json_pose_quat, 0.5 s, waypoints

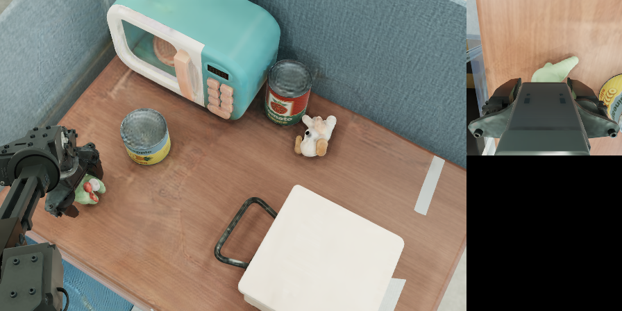R 219 212 39, 5 3 -100, 99 12 5, 53. Camera 88 -125 765, 36 25 -90, 57 -82 0
{"arm": {"position": [0.219, 0.212, 0.039], "rotation": [0.009, 0.661, 0.750, 0.027], "gripper": 0.053}}

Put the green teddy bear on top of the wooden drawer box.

{"arm": {"position": [0.219, 0.212, 0.038], "rotation": [0.009, 0.661, 0.750, 0.026], "gripper": 0.028}}
